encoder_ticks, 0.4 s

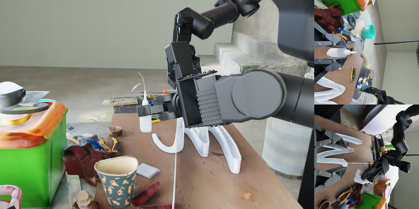R joints 28 -66 2 -129 -27 9 49, 272 -117 176, 4 85 -53, 100 -5 0, 55. L joints 9 34 -22 -125 14 27 -29, 385 14 149, 47 -80 -37, -86 -51 0, 28. Camera 399 690 399, -6 -94 -33, -100 6 1
2366,1301,2066,575,1740,2145,2600,55,2150,2435,1803,630,2202,2353,1720,28

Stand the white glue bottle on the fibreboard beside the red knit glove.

2367,1300,2066,575,1740,2145,2601,56,2151,2390,1796,721,2174,2296,1762,22
